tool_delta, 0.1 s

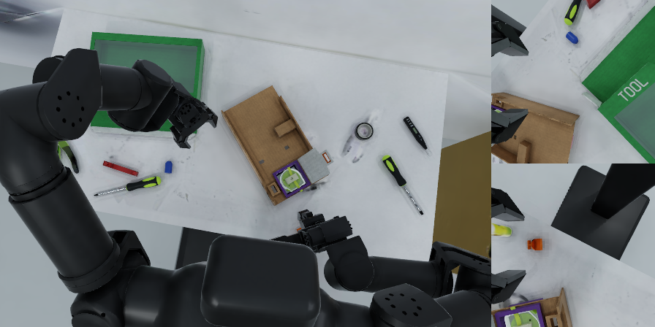R 162 1111 -33, -7 100 -1, -31 -1 95, 69. L -120 1017 215, 16 97 -20, 77 0 64, 75. Camera 1191, 0 99 14, 100 0 0

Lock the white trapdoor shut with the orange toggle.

R501498524500500498476 L500500500500500500500
